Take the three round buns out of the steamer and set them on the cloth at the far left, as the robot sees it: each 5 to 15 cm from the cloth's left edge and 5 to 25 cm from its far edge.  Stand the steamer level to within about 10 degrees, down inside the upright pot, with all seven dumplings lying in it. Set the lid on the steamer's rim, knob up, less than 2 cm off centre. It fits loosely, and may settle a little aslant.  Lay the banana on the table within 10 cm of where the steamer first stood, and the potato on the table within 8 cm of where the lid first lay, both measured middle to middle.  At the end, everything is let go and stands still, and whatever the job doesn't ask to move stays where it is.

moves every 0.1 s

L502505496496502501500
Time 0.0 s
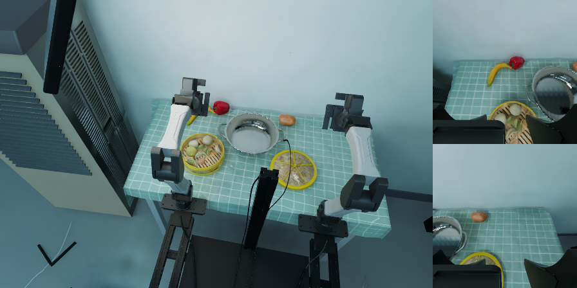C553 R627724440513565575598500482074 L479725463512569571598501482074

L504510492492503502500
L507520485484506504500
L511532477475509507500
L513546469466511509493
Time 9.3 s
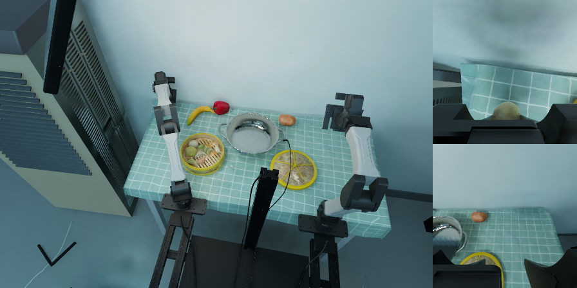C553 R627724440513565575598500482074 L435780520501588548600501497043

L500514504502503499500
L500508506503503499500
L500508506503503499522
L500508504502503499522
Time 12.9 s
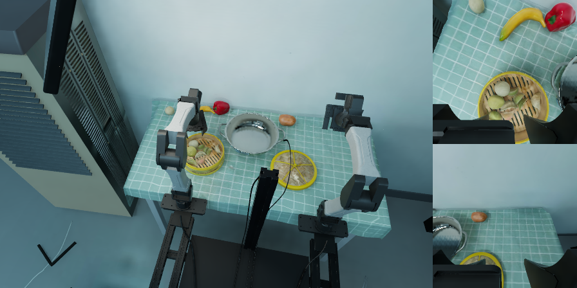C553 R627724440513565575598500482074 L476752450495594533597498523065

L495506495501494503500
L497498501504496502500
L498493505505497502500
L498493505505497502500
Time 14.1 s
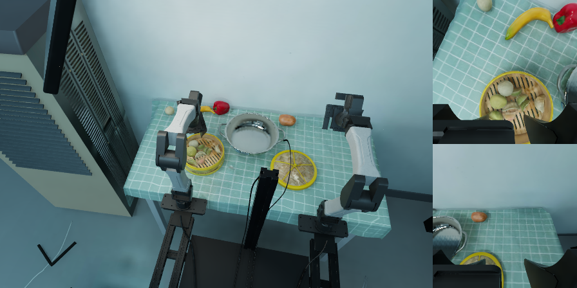C553 R627724440513565575598500482074 L475753449490594533596500528065

hold
hold
L499509504
L498519508500498500500
L497534514500497500500
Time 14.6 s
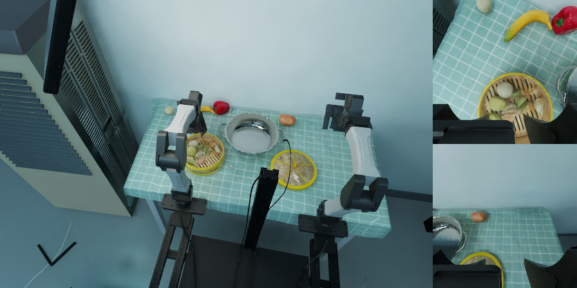C553 R627724440513565575598500482074 L475755450491593535596499528065

L496546516498496500500
L495548517498496500500
L494544518499496500500
L493535517500497500500
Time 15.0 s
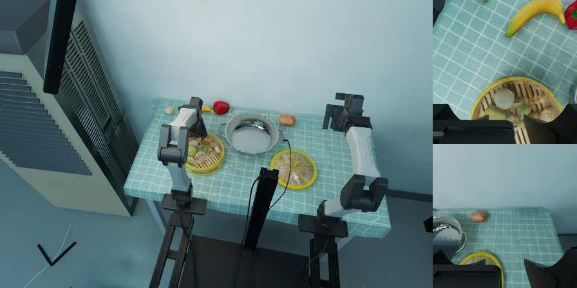C553 R627724440513565575598500482074 L475767453490594533595500530065

L494530516
L494529513
L494530510
L494524505
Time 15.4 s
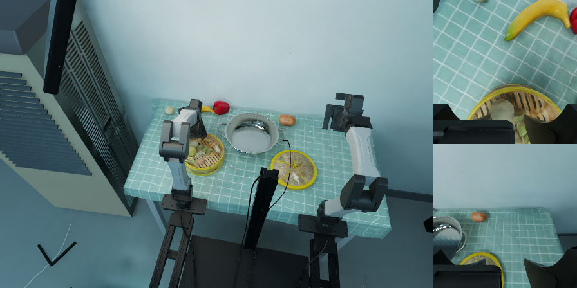C553 R627724440513565575598500482074 L474773457489593535595499532065

L495518502
L495512500
L495512498
L495512497496500500494
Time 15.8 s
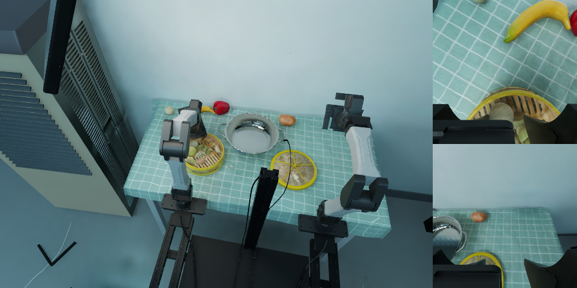C553 R627724440513565575598500482074 L474774459489593536595498532063

L495512496496500500494
L496511495496500500488
L500509496497501500488
L501504498498502500488
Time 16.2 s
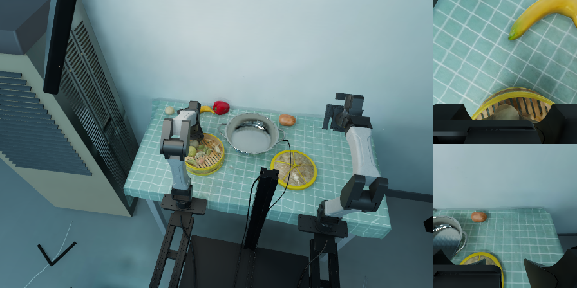C553 R627724440513565575598500482074 L472776458488593534594500533046

L501502499499501500488
L501502498499501500494
L501502499499501500488
L501502499499500500488
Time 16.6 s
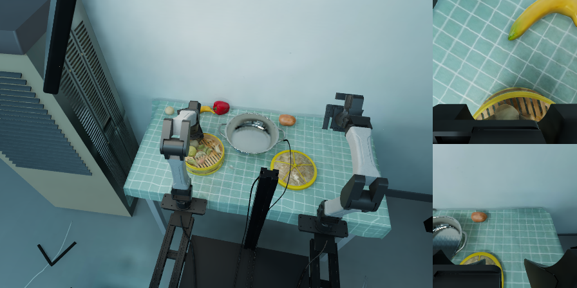C553 R627724440513565575598500482074 L472776458488593534594500533042

L501502499499500500494
L501502499499500499488
L501502499499500499494
L501502499499500499494
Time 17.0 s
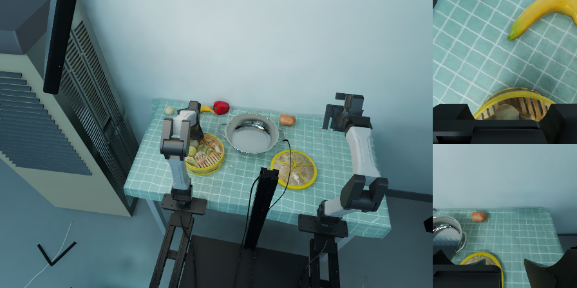C553 R627724440513565575598500482074 L472776458488593534595500532041

L501501499499500499494
L501501499499500499504
L501501499
L501501499
L501501499
L501501499
L501490498
L501479498
L501459499
L500439500
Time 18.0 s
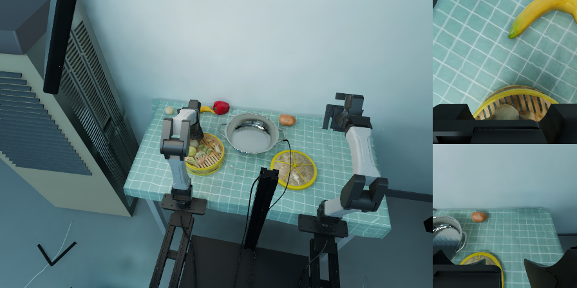C553 R627724440513565575598500482074 L472775457488594532595501532041

L485439520502501500500
L469450534
L453475545500502500500
L447496549498504501500
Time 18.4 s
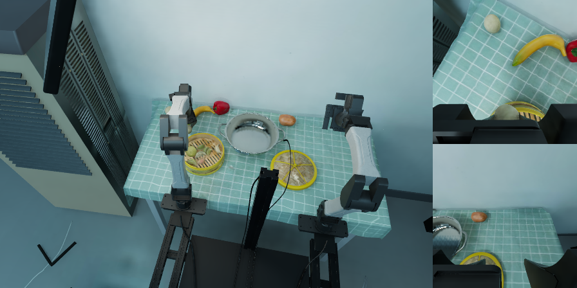C553 R627724440513565575598500482074 L464761470488593536594499534041

L449506551497507501500
L451503555500508500500
L454496558503508500500
L455492557504507500500
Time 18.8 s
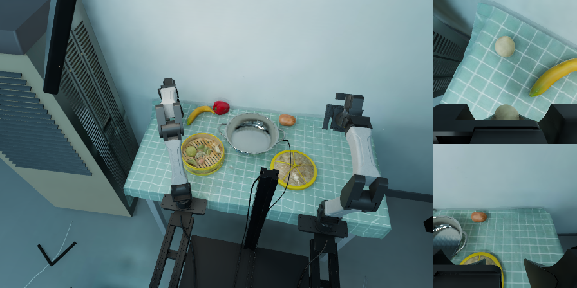C553 R627724440513565575598500482074 L445770490489594532595500532041

L462490547503507500500
L469491538501506500500
L478500525499505500500
L485508519499504500500
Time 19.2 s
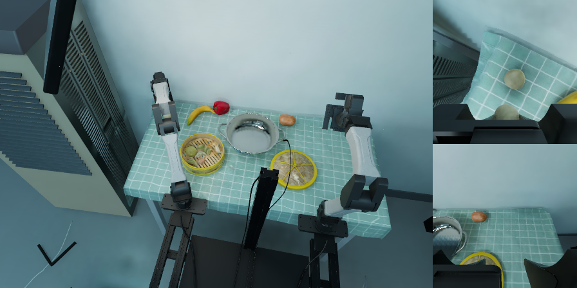C553 R627724440513565575598500482074 L433773505489593536596500528041

L492515509498503499500
L496518505
L497513504
L497508506
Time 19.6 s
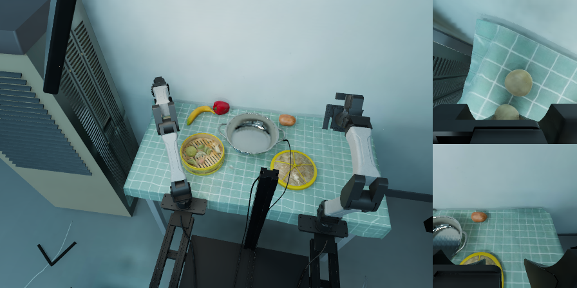C553 R627724440513565575598500482074 L433783506492595531597500526041

L496500507505500501500
L496499507505500501500
L496499507504500501500
L496499507504500501500
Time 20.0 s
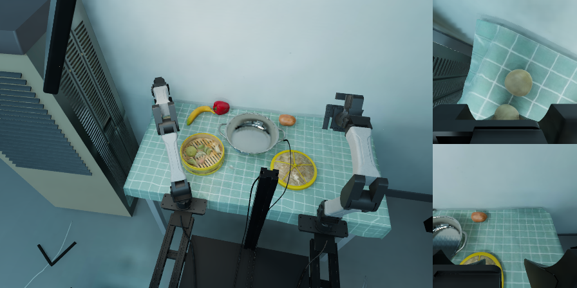C553 R627724440513565575598500482074 L433783506492595531597500526041

L496499507504500501522
L496499507504500501522
L496498507504500501514
L496495505
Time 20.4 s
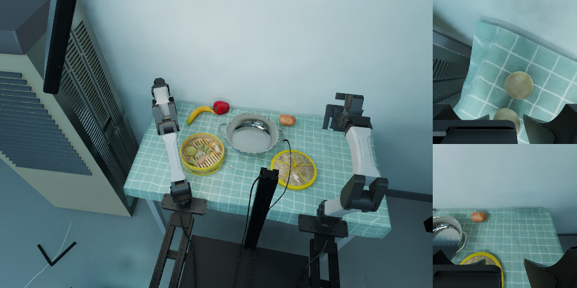C553 R627724440513565575598500482074 L432784507491594533597500526063

L497494503
L498494501
L500495499
L501495499
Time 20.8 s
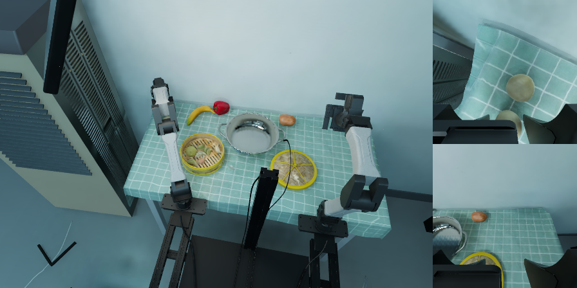C553 R627724440513565575598500482074 L432784508491593534597500526063

L501495499
L501495499
L501495499
L501495499
L501496499
L501495499
L501496499
L501496499
L501496499
L501496499
L501496499
L501496499
L501496499
L500496500
L500496500
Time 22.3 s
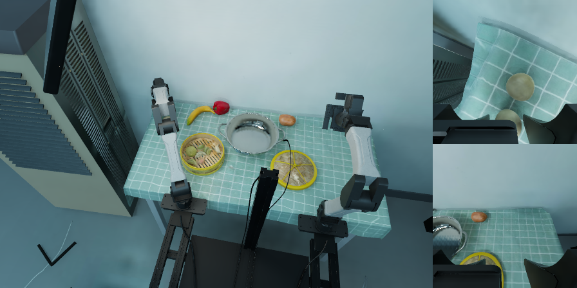C553 R627724440513565575598500482074 L432784507491594534597500526063

L500496501
L500496502
L500498501
hold
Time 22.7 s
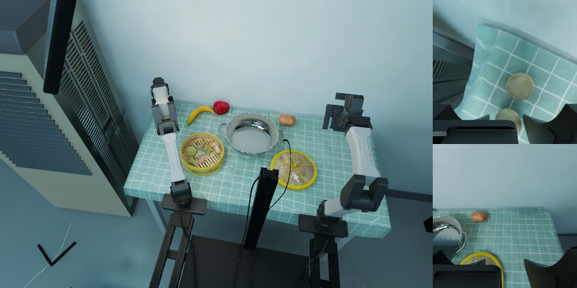C553 R627724440513565575598500482074 L432783507491594534597500526063

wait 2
L501489498
L501478496
L505463489500499500500
L507451485500498500500
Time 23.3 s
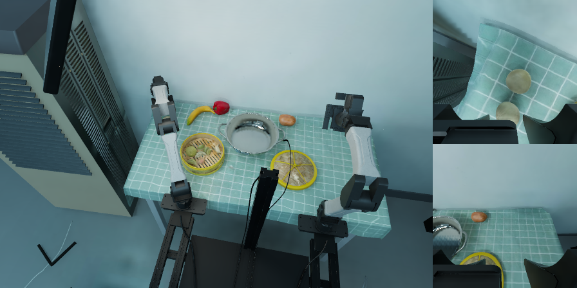C553 R627724440513565575598500482074 L432778505491594533597500526063

L514453477501494500500
L520462469501491500500
L526477459499486500500
L532491456498484500500
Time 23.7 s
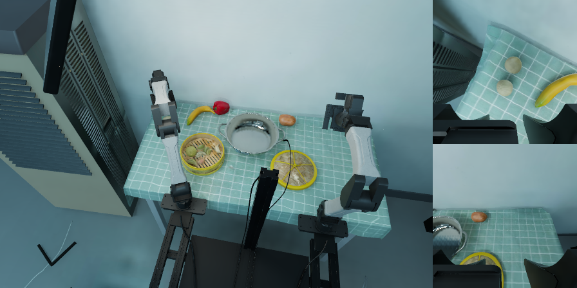C553 R627724440513565575598500482074 L438762493491594534595498532063

L534498458498482501500
L532497459500480501500
L531492460502478502500
L530487459504477503500
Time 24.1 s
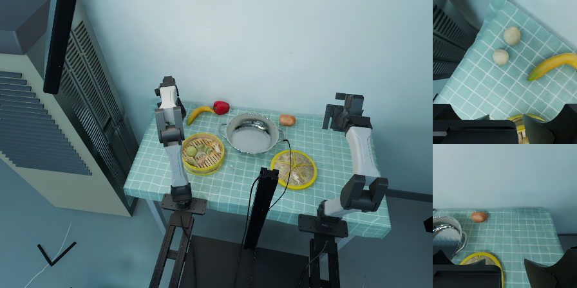C553 R627724440513565575598500482074 L451758476488595529589498545063

L533485456504477503500
L535486451502477503500
L537488444500477503500
L537490436497477502500
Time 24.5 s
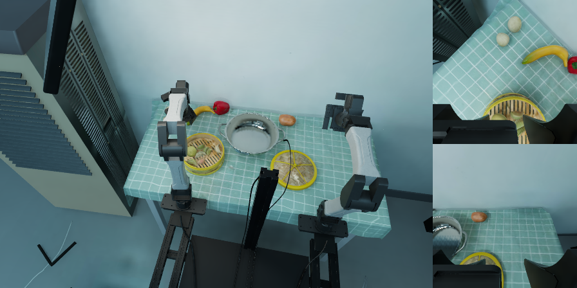C553 R627724440513565575598500482074 L465750460483593532581495558063

L535493434495478502500
L532493435494478503500
L520508451494480503500
L508522465494482504500
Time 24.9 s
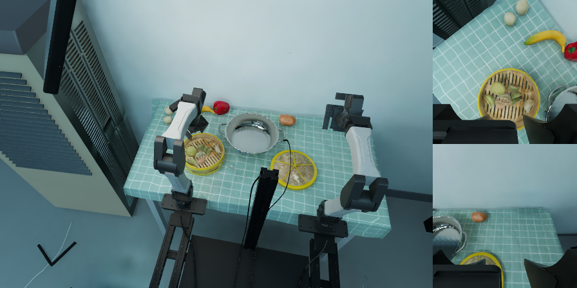C553 R627724440513565575598500482074 L478745442481594530573493568063

L495532483494486505500
L490532496495489505500
L491522504498493505500
L495514508501495504500
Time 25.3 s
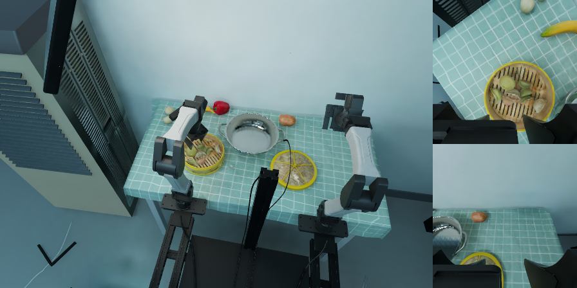C553 R627724440513565575598500482074 L477751437477595522569499573063

L496510511502496504500
L496510511502496503500
L496510511502496503500
L496510510501497503500
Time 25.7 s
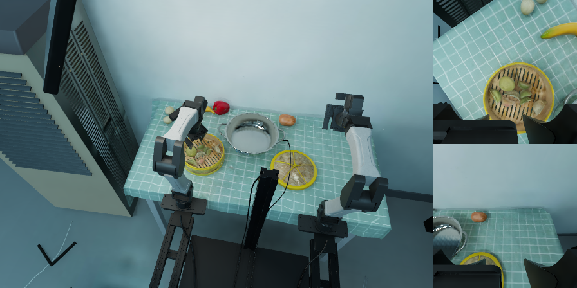C553 R627724440513565575598500482074 L477751438477594523568499574063

L496509509501497503500
L497507507500498502500
L498505503
L499502501
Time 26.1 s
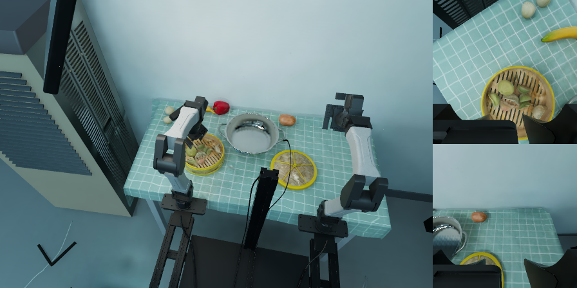C553 R627724440513565575598500482074 L476753440474594524566499575063

hold
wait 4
L497510502499498500500
L494520505499496500500
L490534510499493500500
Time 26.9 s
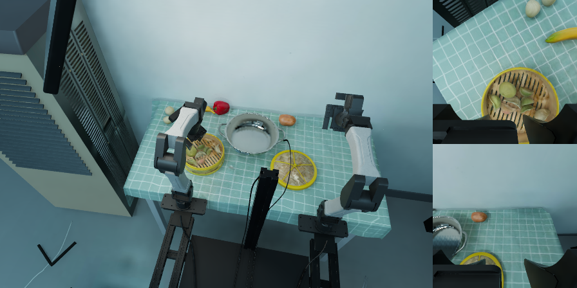C553 R627724440513565575598500482074 L475757440473594521564502577063

L489540515501492500500
L491536518503493499500
L493529520505495499500
L495522520506498499500
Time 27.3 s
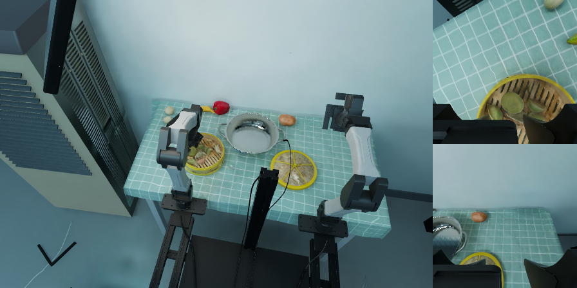C553 R627724440513565575598500482074 L471770442471594516558504582063

L496520518506500499500
L497518514504501499500
L497517512503502500500
L499510509503502500500
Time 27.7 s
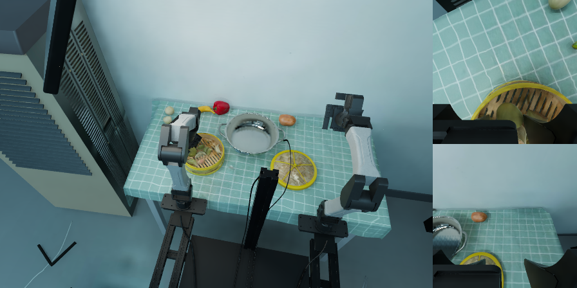C553 R627724440513565575598500482074 L469776444471594517555502583063

L500505507503503500500
L500500505502503500500
L500499504501503500500
L500499503501503500500
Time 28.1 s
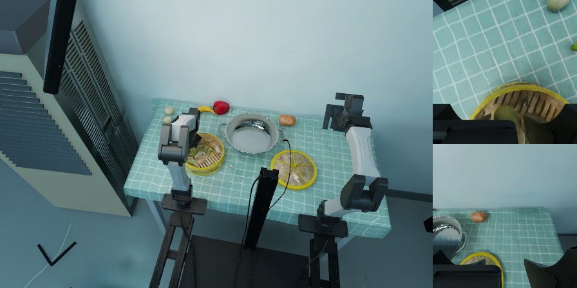C553 R627724440513565575598500482074 L469777446471594519556500583063

L500499502500503500500
hold
hold
hold
